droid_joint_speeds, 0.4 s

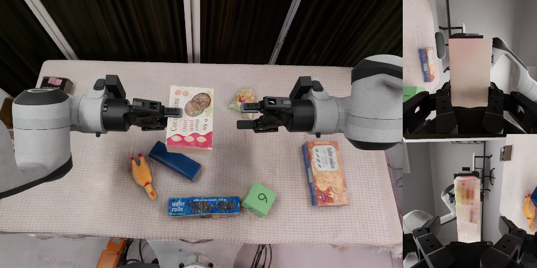R joints -43 14 32 -133 72 89 -100, 458 -87 282, -6 100 -4, 0 -4 -100, 85. L joints -7 7 17 -141 -84 86 15, 445 64 285, 3 -100 -3, -3 -3 100, 45. Camera 181 -4 868, 36 1 -93, 6 -100 1

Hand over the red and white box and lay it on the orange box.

[0.03, 0.03, 0.02, 0.01, 0.03, 0.02, -0.01, 0.00, 0.00, 0.03, -0.01, 0.01, -0.02, -0.03, -0.04, 0.48]
